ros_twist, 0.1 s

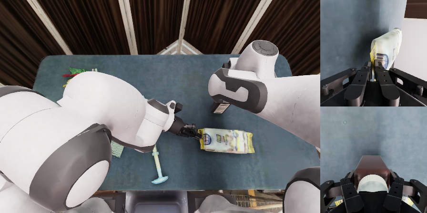R 452 -309 131, -2 0 -100, -6 -100 0, 57. L 310 -190 63, -28 -83 -47, -1 -49 87, 4. Camera 133 -21 850, 38 -1 -93, -2 -100 0

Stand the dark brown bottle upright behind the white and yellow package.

right_twist: {linear: {x: -0.001, y: 0.000, z: -0.013}, angular: {x: 0.00, y: 0.00, z: 0.00}}
right_gripper: {position: 0.017}
left_twist: {linear: {x: -0.001, y: -0.007, z: -0.022}, angular: {x: 0.00, y: 0.00, z: 0.00}}
left_gripper: {position: 0.000}
